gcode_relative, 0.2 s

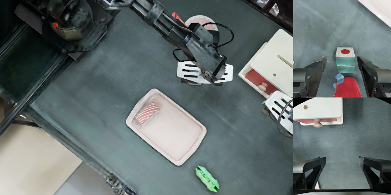R 88 -189 141, 16 0 -99, -11 -99 -1, 64. L 90 42 38, 16 5 -99, -53 85 -4, 63. Camera -189 37 865, 16 11 -98, 61 -80 1

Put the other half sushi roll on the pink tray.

T1 G91 G1 X-1.2 Y-0.8 Z1.2 A0.1 B0.2 C0.0 S64.3
T2 G91 G1 X-0.7 Y0.5 Z-1.0 A0.0 B0.0 C0.0 S59.9
